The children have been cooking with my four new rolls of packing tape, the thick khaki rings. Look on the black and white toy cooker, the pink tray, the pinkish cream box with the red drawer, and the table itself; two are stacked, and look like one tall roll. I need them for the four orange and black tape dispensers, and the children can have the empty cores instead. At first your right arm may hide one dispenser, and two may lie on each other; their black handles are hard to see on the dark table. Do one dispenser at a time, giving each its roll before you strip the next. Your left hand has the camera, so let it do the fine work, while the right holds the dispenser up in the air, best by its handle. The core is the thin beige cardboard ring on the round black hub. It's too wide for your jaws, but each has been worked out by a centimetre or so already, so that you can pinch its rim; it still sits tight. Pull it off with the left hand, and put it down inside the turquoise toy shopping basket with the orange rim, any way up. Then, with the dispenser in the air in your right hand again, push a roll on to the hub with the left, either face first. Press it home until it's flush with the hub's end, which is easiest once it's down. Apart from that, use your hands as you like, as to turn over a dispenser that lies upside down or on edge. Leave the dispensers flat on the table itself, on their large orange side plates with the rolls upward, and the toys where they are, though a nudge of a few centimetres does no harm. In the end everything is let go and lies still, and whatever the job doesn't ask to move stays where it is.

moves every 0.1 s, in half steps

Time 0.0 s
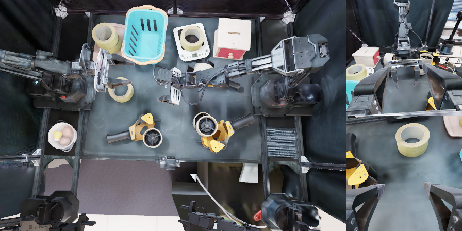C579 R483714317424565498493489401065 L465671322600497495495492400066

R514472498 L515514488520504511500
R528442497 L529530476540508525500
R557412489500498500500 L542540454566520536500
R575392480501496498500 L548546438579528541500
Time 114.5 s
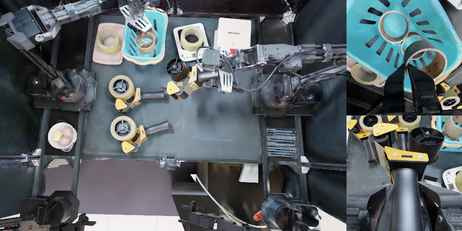C579 R527676318441581501496498400042 L463707379505600500569497428004

L494584491495502505496
L493556489495502505496
L491536490497502505496
L491524490497502505496
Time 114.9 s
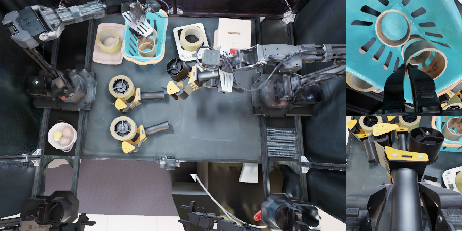C579 R527676318441581501496498400042 L463713379505600500570497428004

L491520490497502505496
L491518490498502507516
L491518490498502507516
L494514493497502505513
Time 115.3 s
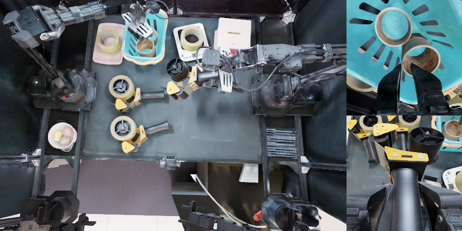C579 R527676318441581501496498400042 L462714379504600500570497428018

L498510492
L498504494
hold
hold
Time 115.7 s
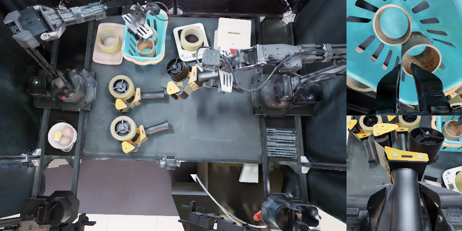C579 R527676318441581501496498400042 L462715378502600499569498428019

hold
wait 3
L501464502
L499428502
L457420534501492498505
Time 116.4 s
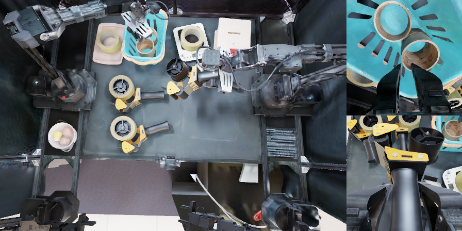C579 R527676318441581501496498400042 L460711378500600497569498428020

L414428564505484497505
L369462584505476497507
L342494581504472499505
L333512563502472501508
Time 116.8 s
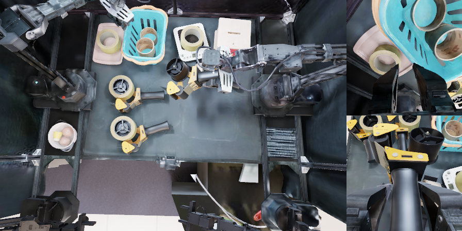C579 R527676318441581501496498400042 L439706390501600499577498436028

L330518545502472501506
L343526525502474501508
L357536513504474501505
L412548503502484501500
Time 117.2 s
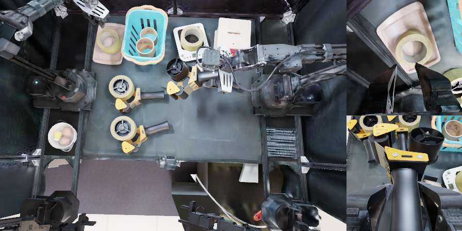C579 R527676318441581501496498400042 L413711394500600499586500449036

L457552501502492499500
L489536499
L496518501
L496508501
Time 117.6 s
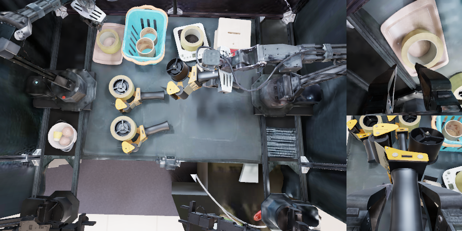C579 R527676318441581501496498400042 L411716394500600501586500450036

L496506499
L496506501
L496504501
L496504501
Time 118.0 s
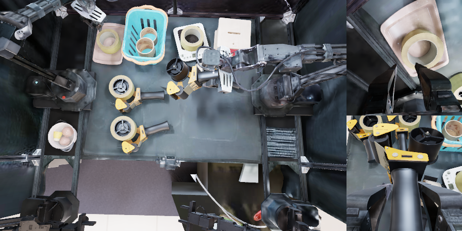C579 R527676318441581501496498400042 L411717394500600500586500450036

hold
L496502499
hold
hold
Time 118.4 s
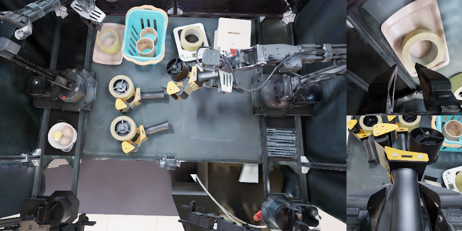C579 R527676318441581501496498400042 L410717394500600500587500450036

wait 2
L503522503
L503546505
L503556505
L503554503
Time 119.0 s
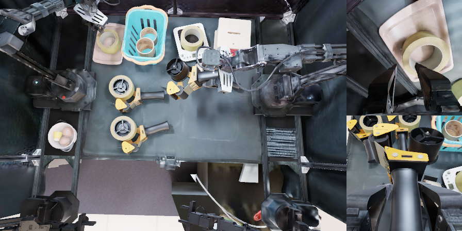C579 R527676318441581501496498400042 L410723395500600500587500450036

L501548502
L501542502
L500526500
L500510500
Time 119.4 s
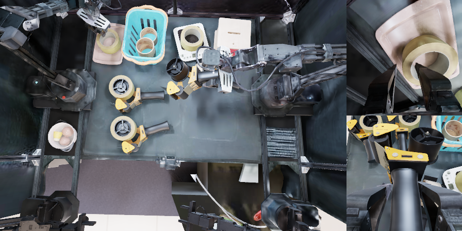C579 R527676318441581501496498400042 L410730395500600500587500450036

hold
hold
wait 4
L500500500500500500463
L500500500500498500463
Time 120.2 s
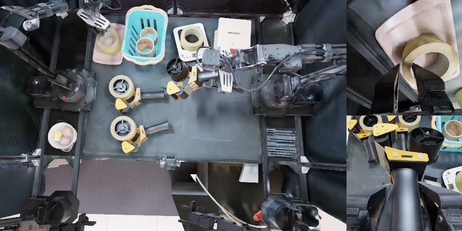C579 R527676318441581501496498400042 L410730395500600500587500450021

L501500502500498500477
L500500500500500500481
L500502500500500500481
L500500500500500500482
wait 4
R485514504503502510490 L500466500
R470524510505502519490 L498432501
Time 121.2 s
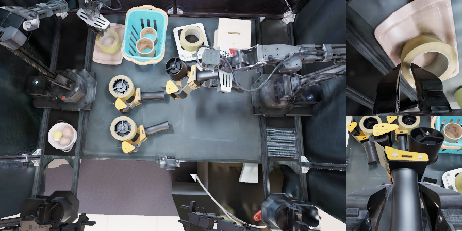C579 R525676318438578502496499400042 L410729394499600498587500450019

R461542510507502525490 L460408484
R460550506506502530490 L423402469505500497490
R466550497506496530490 L391420434505500497490
R472548489504492530490 L381444403503502497490
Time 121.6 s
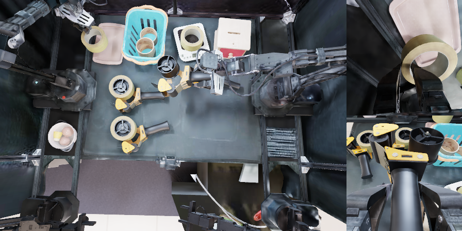C579 R518682320424565505495501400042 L396715387500600500586500449019

R483538482502490524490 L468434426500520492490
R490530484501492518490 L556416462500536485490
R498522486501494510490 L630408492499548482490
R502516491 L658406504499550482490
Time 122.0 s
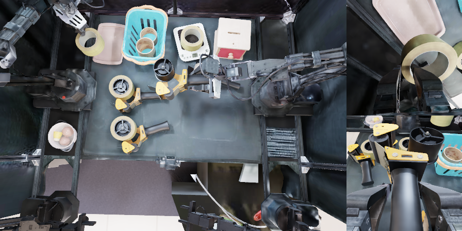C579 R516685318417556502498502400042 L404702380507600498575494434019

R505514495 L666410493497548482490
R505514497 L666412479493546483490
R505514497 L662414457493546483490
R505512497 L658416441492546486490
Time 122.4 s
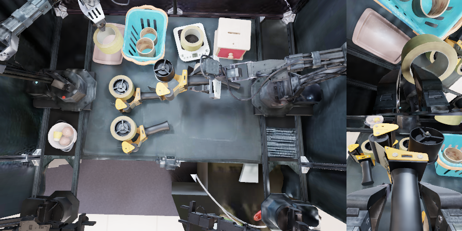C579 R516686318417556502499502400042 L431689375514599491553485416018

R505510497 L650416417492548486490
R503504497 L642418402490548486490
L627418386490550486490
L616418376489550489490
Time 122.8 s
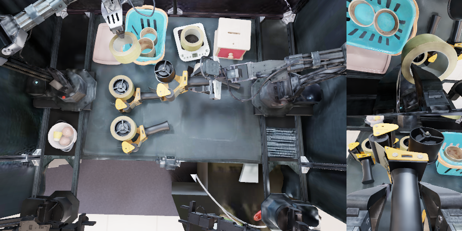C579 R517687317418557502499502400042 L454676359516597481527477406018

L602420363489550489490
L594420357487550491490
L611426402490542492490
L627432450492536494490
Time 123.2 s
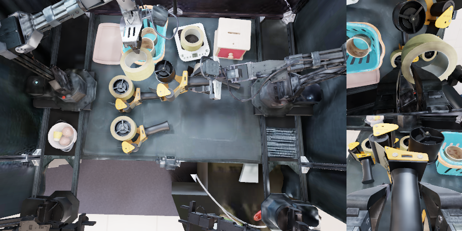C579 R517687317418557502499502400042 L469666340512595472502471404018

L627460518495520495490
L618482562497508495490
L579506556498502494490
L545518538500502494490
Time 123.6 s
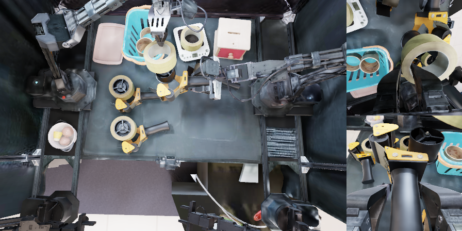C579 R517687317418557502499502400042 L490666347510594468496469405018

L518506512500502492490
L508492500500504492490
L502484493500504494490
L498484494
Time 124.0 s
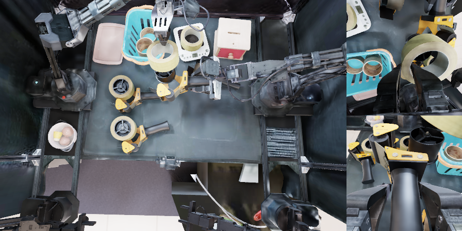C579 R517687317418557502499502400042 L492668348511594469495469405018

L500484494
L500482494
L498484494
L498484494
L498486494
L499488496
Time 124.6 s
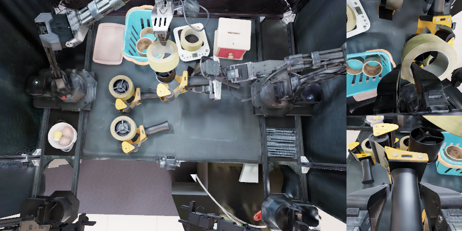C579 R517687317418557502499502400042 L492667348511594468494469405018

L499488498
L499494498
hold
hold
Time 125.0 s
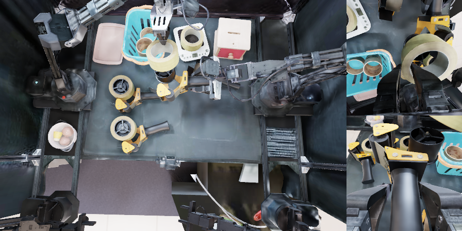C579 R517687317418557502499502400042 L492666348512594468493469405018

hold
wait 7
L499522496497502505490
L497544495495504512490
L498554492497502511490
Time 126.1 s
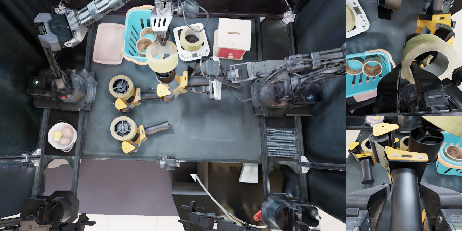C579 R517687317418557502499502400042 L491669347510594468493468405018

L500552494498502507490
L503542489
L500526485
L498512478
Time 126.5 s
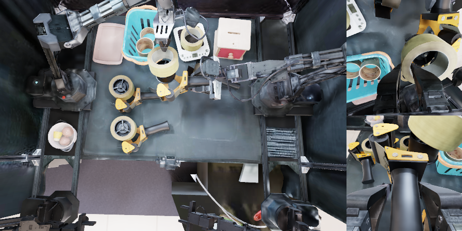C579 R517687317418557502499502400042 L492675345508594467492467406018

L497506472
L496504476513496503490
L495500483527494501490
L496502485535494501490
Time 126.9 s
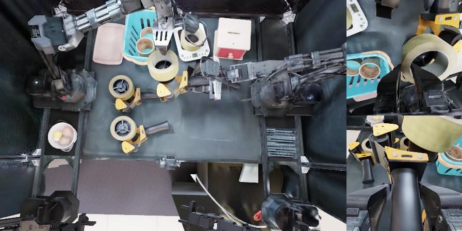C579 R517687317418557501500502400042 L492674342509597477494477403018

L498504484537494500490
L499510488533494501490
L500512494529494501490
L499512496517496502490
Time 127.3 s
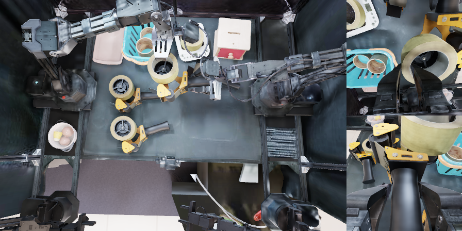C579 R517687317418557501500502400042 L492675341510599495496496400018

L499510498507498502490
L500508500
L499510498
L499510498
L500508500
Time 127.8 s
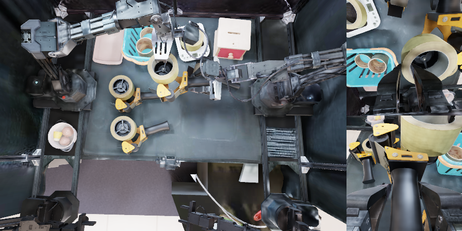C579 R517687317418557501500502400042 L491675341510599497496497400018

L500508500
L500508500
L499508498
L500506500
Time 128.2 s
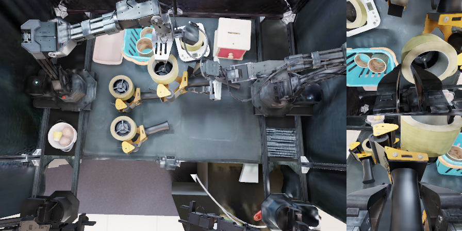C579 R517687317418557501500502400042 L491675341509600497497498400018

L500504500
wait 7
L500508494511498501490
L499512488521496503490
L499516488523498502490
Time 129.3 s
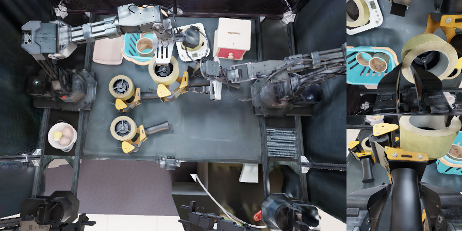C579 R517687317418557501499502400042 L492677340508600504499505400018

R498498499 L499514490519500501490
R496496499 L499514496494502502490
R496494501 L499514502473504501490
R496496501 L500512500485502500490
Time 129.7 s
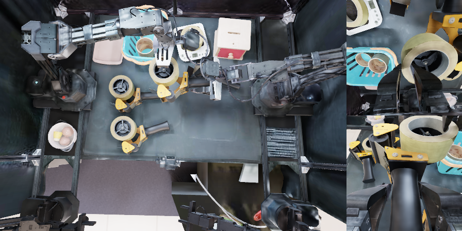C579 R517687317418557501500501400042 L492679340508600503498503400018

R499496502 L500510494508498500490
L500510494508500500490
L499508496494504500490
R498496499 L499504498489504499490
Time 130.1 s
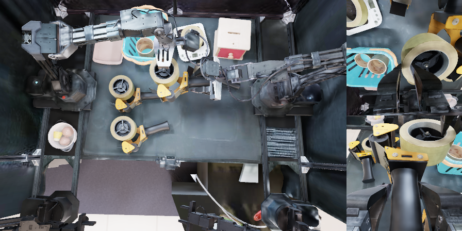C579 R517687317418557501500502400042 L492681340507600504499504400018

L499500498494502500490
hold
L499498496
hold
L499500496
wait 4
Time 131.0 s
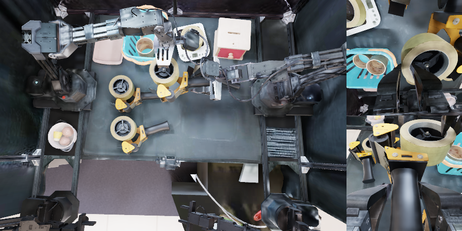C579 R517687317418557501500502400042 L492681340507600501498501400018

hold
L499498498500500500514
L499498498500500500512
L499500498500500500510
hold
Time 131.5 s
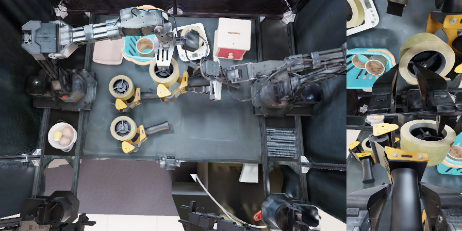C579 R517687317418557501499501400042 L492681339507600500498500400028

hold
L502498506
L497474505
L493448504
L495436503
R504508499 L495438503
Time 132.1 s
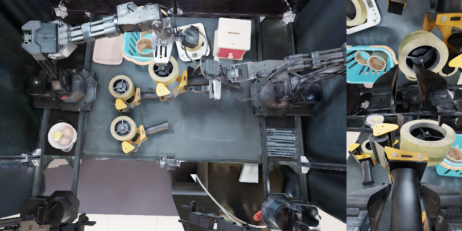C579 R516686317417556502499502400042 L491675339507600500497501400029

R508492483498498492490 L497462505
R514476467494496487490 L500484508
R530518426494494477490 L504496507
R546564386492492469490 L504498507
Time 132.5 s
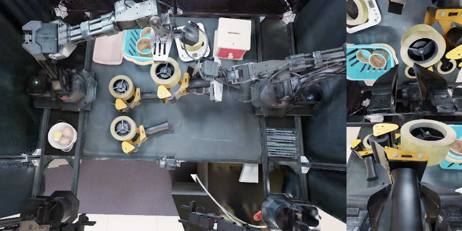C579 R519687312423563500497497400042 L490670339507600500497501400029

R568602368497492466490 L504500507
R586626372506494461490 L503500510
R599624391517498471490 L502498508
R603612404524500481490 L500500506
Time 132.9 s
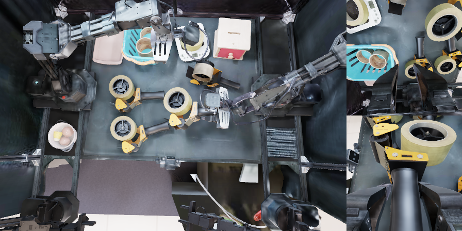C579 R531704289436577499494494400042 L490670339507600500497501400029

R597586412525496500490 L502500506
R591566420525494516490 L500502506
R576544428518488528490 L500502506
R563528434511484534490 L499500504
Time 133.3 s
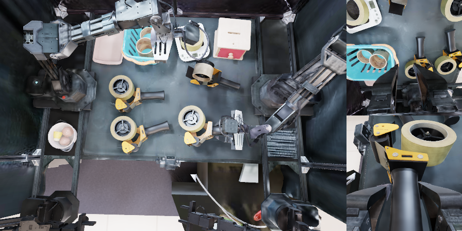C579 R545714274432573503494498400042 L490670339507600500498501400029

R539538461509486527490 L523518484499502496500
R523556486509490518490 L546534461499506490500
R508568508511494511490 L573562425500512485511
R504566515512494507490 L588578394499518482511
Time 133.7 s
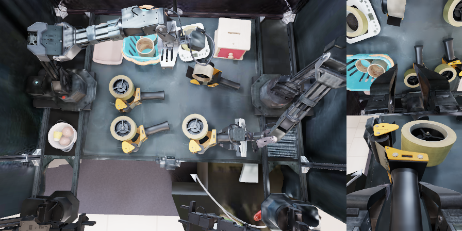C579 R549724267424565499497496400042 L499676334515599500495501400036

R506560515514494505490 L590588371499522480514
R506554515514494505490 L582588364498522478508
R507546519512496505490 L571588361496520478511
R510542520511496503490 L561586356496520478508
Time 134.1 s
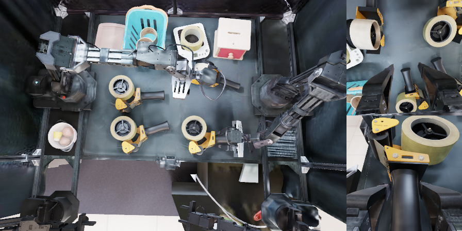C579 R549732266423564499499497400043 L514691312528596496483501401050

R512530522511496501490 L549584350494520479512
R508516523511498501490 L540582347492520477508
R508510523509498502490 L523584361493518481509
R508508523509498502490 L512582381494516485505
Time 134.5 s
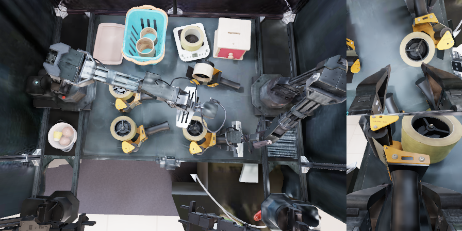C579 R549733266424564499500498400042 L521705288540591489473500404063

R508508523509500502524 L504572429496510493500
R508508523509498502524 L499562463497504497500
R505506519507500502517 L494538487
R504504509 L492520494
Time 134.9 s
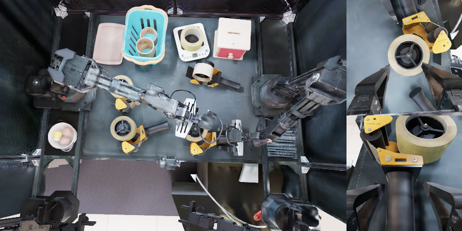C579 R550734268423564500500501400064 L522714281542590487471500404064

R504504507 L492508494
R505502503 L495504495
L494504493
L495500497
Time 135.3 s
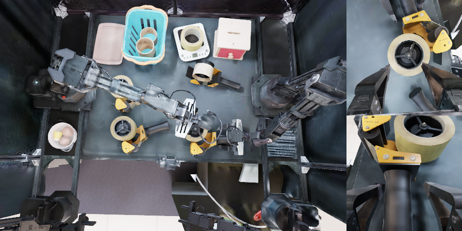C579 R550734269423564501500502400064 L522715282542590487471499404064

L495500497
L499498496
L501496496
L499496496
L499496496
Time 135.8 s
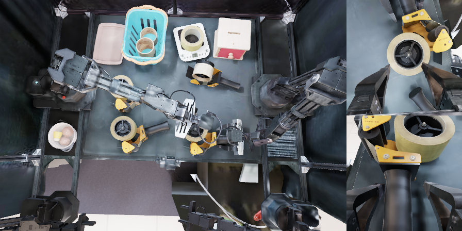C579 R550735269423564501500502400064 L521716281541590487471499404064

L499496498
hold
L500496500
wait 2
L502520491502504499500
L502540485501506498500
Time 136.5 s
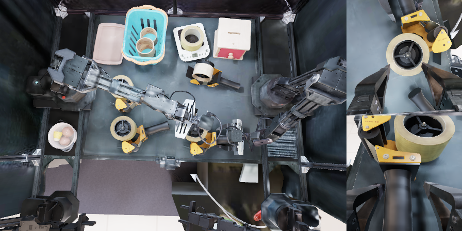C579 R550735269423564501500502400064 L521716280542590486470499405064

L501556487
L500560494
L501556502
L501554502
